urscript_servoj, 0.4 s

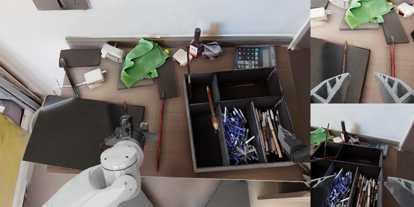R joints -119 -78 124 -134 0 49 48, 356 -295 236, 77 24 -59, 29 -96 -1, 79. L joints 84 -54 -42 -115 -72 23 68, 393 124 90, 64 4 -76, 11 -99 4, 35. Camera 170 -3 843, 37 8 -93, 4 -100 -7
servoj([-2.0732, -1.3662, 2.1571, -2.3443, -0.0081, 0.8562, 0.8403]) # right
rq_move(0) # right
servoj([1.4616, -0.9490, -0.7284, -2.0060, -1.2636, 0.3937, 1.1800]) # left
rq_move(140) # left

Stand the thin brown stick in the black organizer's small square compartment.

servoj([1.5419, -0.9095, -0.7726, -2.0260, -1.2767, 0.4040, 1.1749]) # left
rq_move(144) # left
